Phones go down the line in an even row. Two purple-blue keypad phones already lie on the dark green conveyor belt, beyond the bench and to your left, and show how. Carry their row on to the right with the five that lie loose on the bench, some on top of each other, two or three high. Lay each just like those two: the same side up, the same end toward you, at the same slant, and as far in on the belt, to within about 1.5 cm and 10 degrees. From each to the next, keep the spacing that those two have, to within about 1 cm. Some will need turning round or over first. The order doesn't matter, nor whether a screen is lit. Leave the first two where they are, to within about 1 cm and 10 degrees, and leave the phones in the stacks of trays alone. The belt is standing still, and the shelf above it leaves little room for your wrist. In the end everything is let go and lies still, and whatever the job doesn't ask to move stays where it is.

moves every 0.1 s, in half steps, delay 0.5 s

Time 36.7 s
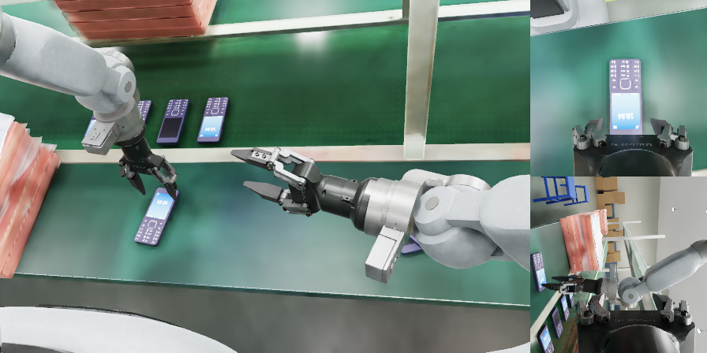C554 R457639349409499541503400504074e583579282 L394708384494598481404500529075e396555349

L501508496500500500472
L502502502500500500473
L500500502500500500480
L498500502500500500489
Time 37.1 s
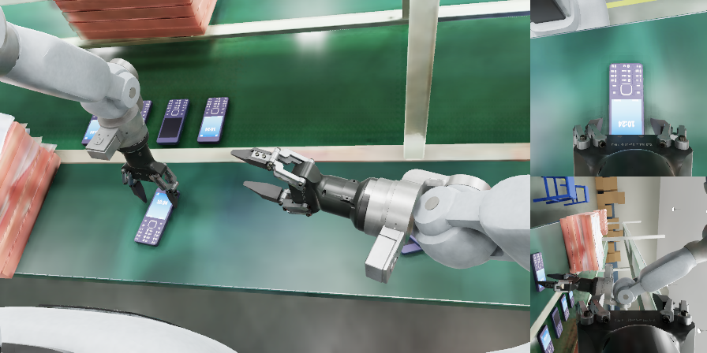C554 R457639349409499541503400504074e583579282 L393712382493598479404500529071e394558351

L500498502502500500489
L500498502502500500489
L500488502
L500476502504500497490
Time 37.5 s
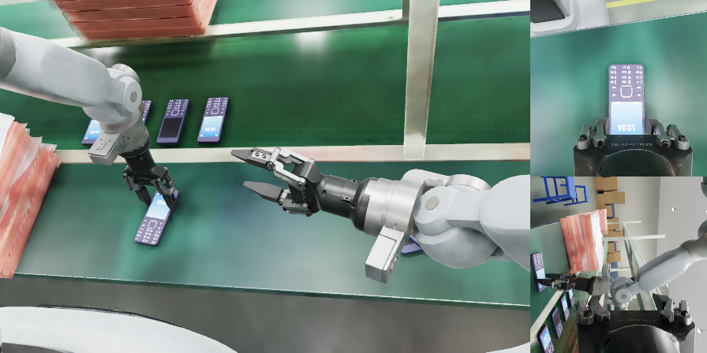C554 R457639349409499541503400504074e583579282 L393713381493597479404500529054e391560351

L498466502507500497490
L498466498508500499490
L497468496e475468486
L500470498504498499490e471470487
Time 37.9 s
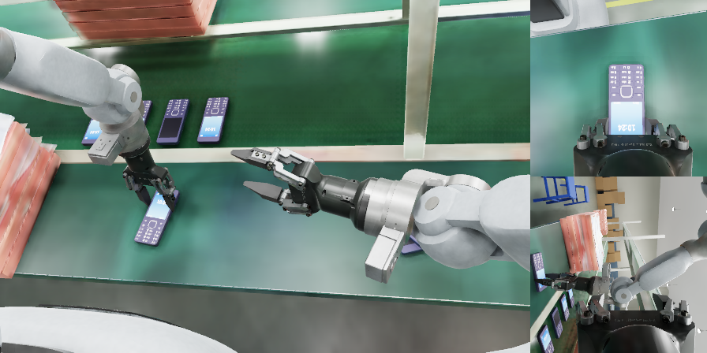C554 R457639349409499541503400504074e583579282 L393713381494598479404500529054e390558350

L502468500506498497490
L504472499506500497490
L500484498
L498496498
